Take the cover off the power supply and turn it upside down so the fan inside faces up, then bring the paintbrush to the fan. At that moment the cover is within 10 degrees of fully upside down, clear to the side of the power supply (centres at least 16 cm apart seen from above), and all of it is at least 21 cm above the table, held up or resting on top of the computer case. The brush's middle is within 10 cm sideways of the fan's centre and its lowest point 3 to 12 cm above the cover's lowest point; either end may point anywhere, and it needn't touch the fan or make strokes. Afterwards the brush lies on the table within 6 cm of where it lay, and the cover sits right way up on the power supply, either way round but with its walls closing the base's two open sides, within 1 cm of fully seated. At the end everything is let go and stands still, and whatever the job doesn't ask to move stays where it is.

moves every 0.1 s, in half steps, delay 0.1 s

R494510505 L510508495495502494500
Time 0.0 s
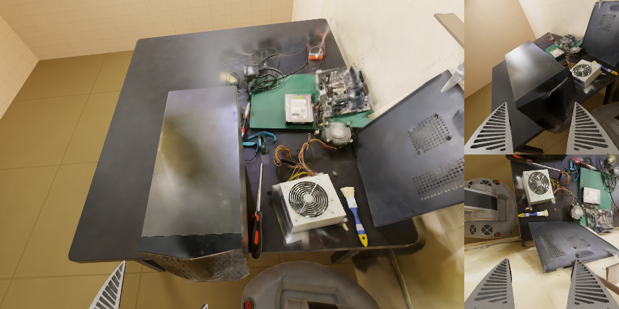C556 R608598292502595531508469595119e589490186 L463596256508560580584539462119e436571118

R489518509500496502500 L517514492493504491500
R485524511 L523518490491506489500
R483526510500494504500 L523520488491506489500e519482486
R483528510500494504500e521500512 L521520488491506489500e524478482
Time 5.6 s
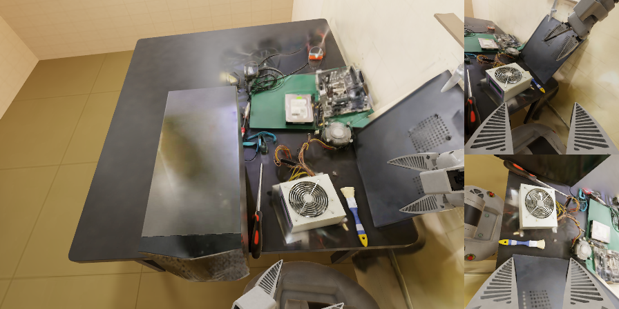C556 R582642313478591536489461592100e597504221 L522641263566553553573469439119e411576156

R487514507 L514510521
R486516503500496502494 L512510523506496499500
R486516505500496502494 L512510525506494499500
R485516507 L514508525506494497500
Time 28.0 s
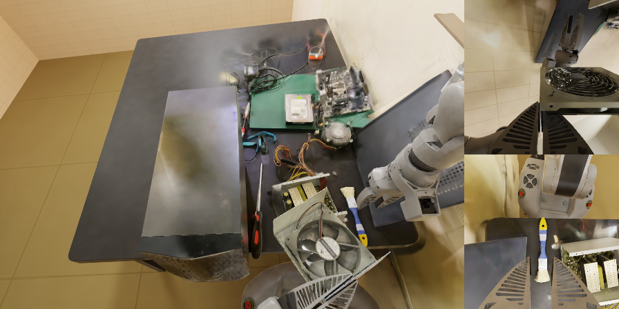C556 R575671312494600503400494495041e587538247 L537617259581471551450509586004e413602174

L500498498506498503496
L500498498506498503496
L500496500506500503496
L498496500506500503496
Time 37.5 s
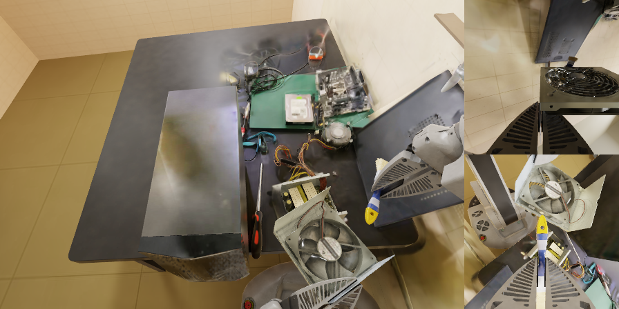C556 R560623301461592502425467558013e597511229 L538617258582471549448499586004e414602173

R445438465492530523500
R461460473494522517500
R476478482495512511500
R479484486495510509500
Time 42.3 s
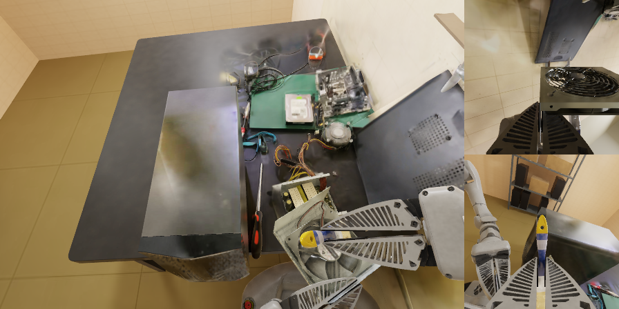C556 R524598273419557514494468594013e601494201 L538617258582471549448499586004e414602173

hold
hold
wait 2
R511504507504496496500
R519508514505492489500
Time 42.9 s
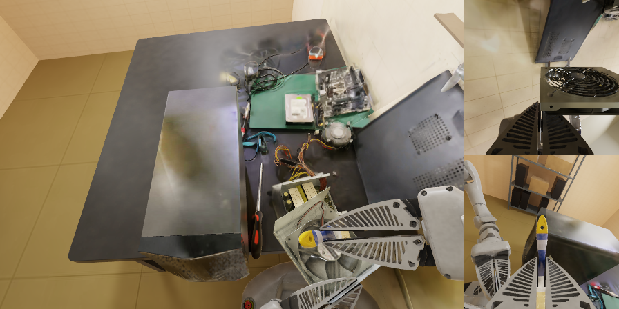C556 R524598273420558514492467594013e601494202 L538617258582471549448499586004e414602173

R524512520507490487500
R524514520507490487500
R519512514505492491500
R519510514505492491500
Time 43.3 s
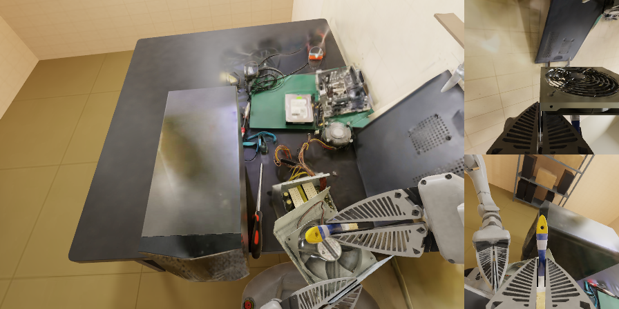C556 R528600277424563511484464592013e599495204 L538617258582471549448499586004e414602173

R522512516505490489500
R524512516505490487500e507506515
R524514516505490487500e507506513
R522510518505492489500
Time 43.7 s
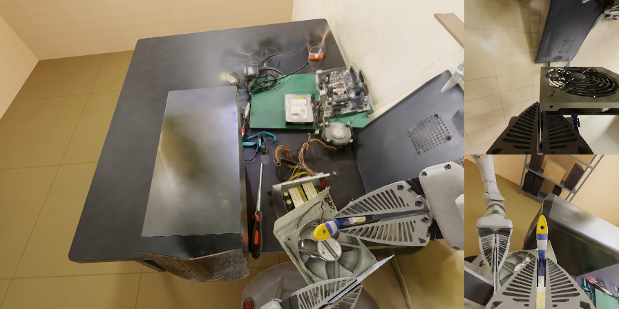C556 R532602280428569509475462589013e599496206 L538617258582471549448499586004e414602173

R522512516505492489500
R524516516505490489500
R524516516505490489500
R524516516505490489500
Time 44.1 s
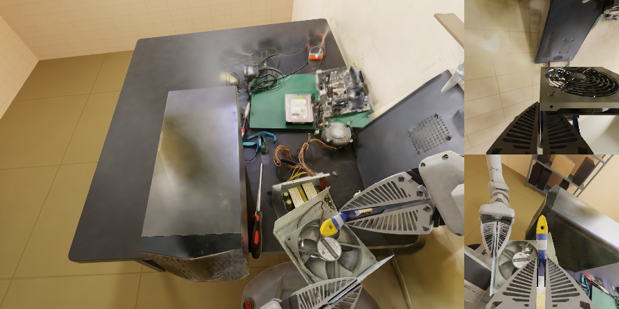C556 R536605284433574508467461586013e599497209 L538617258582471549448499586004e414602173

R523514514505490489500
R523514514505490489500
R524514516505490489500
R524514518505490489500e510510517
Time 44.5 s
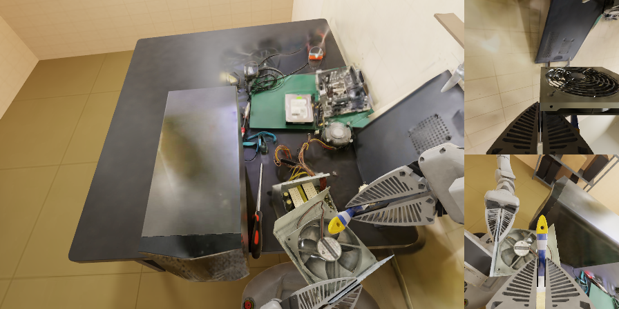C556 R540607287438578506458460582013e598499212 L538617258582471549448499586004e414602173

R524514516505490489500e512510517
R522512520505492491500
R513510513501494494500
R515510513501494494500
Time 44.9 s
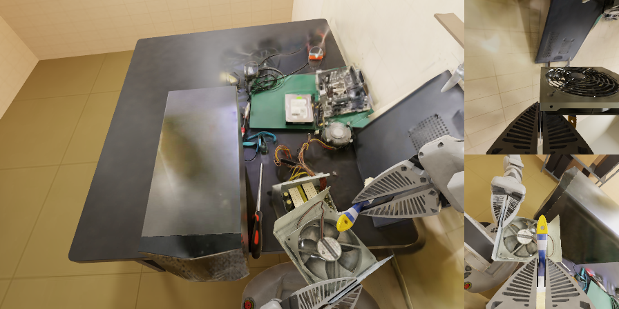C556 R544610289443582505451461578013e599501215 L538617258582471549448499586004e414602173

R521512514503492492500
R526516516505490491500
R524516516505490491500
R524516516505490491500
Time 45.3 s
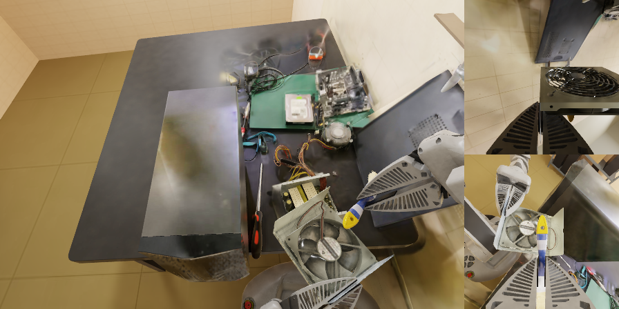C556 R548612293448585504444462574013e598502218 L538617258582471549448499586004e414602173

R519512512503492492500
R517512510503494494500
R521516512503492492500e513510515
R523518514503490492500e516514519
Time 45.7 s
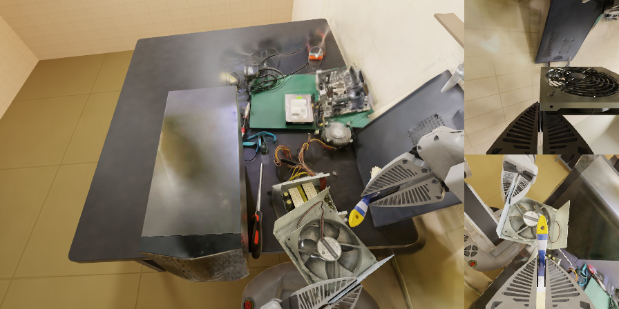C556 R551614295452588504439463570013e598504220 L538617258582471549448499586004e414602173

R524516518503492494500
R524516516503492494500
R523514514503490492500
R521518514503490494500
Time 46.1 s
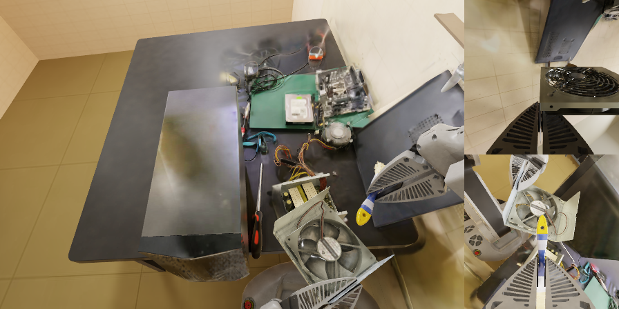C556 R556618298457590503432465564013e600506223 L538617258582471549448499586004e414602173

R521520512503492494500
R521522512503492494500
R521520512503490494500
R521522512501490494500
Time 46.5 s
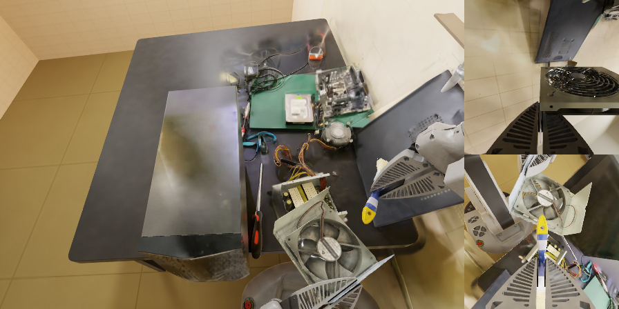C556 R560621301461592504426466558013e600509227 L538617258582471549448499586004e414602173

R521522512501492494500
R521520510501492494500
R519522508501492494500 L496500502496500496496
R515526507502492496500 L494500505493500493496
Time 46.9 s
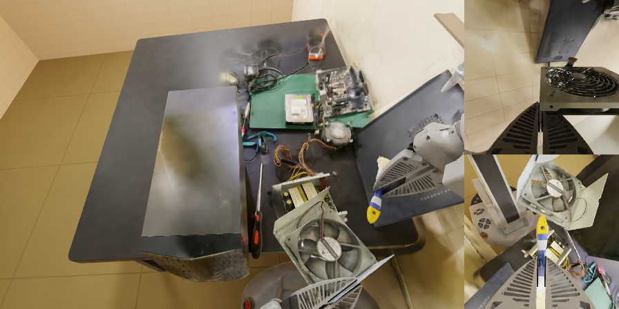C556 R563625303465593503422469554013e600512230 L537617259582471550448500586004e414602173

R515528507501490494500 L496502504493500491496
R515528507501490494500 L495500507493500491496
R513528507501490494500 L493498509493500491496
R513528505501490494500 L495498507491500491496
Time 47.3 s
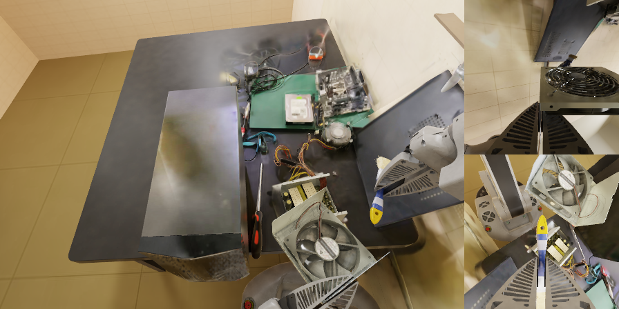C556 R567631305469595503417472548013e600515233 L536617260580469551449509585004e414604173

R508524503502492496500 L497498506493498493496
R504526504502492496500 L498500504495500492496
R505528506502490496500 L497498506493500491496
R505530506501490494500 L495498509493500491496
